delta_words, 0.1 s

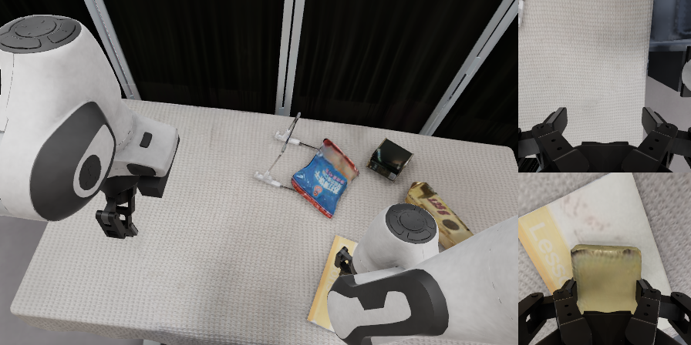R 211 798 214, 0 100 0, 69 0 -72, 58. L -192 526 269, -1 100 1, -14 1 -99, 85. Camera 831, 0 85 53, 100 0 0

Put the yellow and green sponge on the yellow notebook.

R right 0 tipaway 0 close 9
